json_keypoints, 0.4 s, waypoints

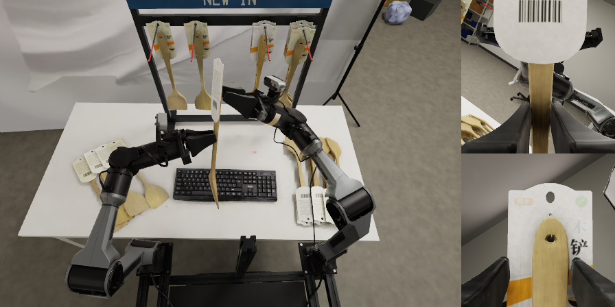R 279 35 578, -2 84 54, 83 31 -46, 49. L 220 75 484, 30 -95 6, -84 -24 50, 17. Camera -146 24 1016, 51 0 -86, 0 -100 0
{"right": {"points": [281.9, -66.3, 513.6, 250.6, 24.1, 593.9, 308.3, 45.7, 562.1]}, "left": {"points": [183.9, 189.1, 477.2, 204.8, 70.6, 493.4, 235.6, 79.3, 475.1]}}

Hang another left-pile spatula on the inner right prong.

{"right": {"points": [282.1, -61.6, 514.3, 253.5, 29.6, 594.8, 311.2, 50.2, 561.9]}, "left": {"points": [184.0, 189.3, 477.1, 212.0, 72.8, 489.1, 228.7, 77.5, 479.2]}}
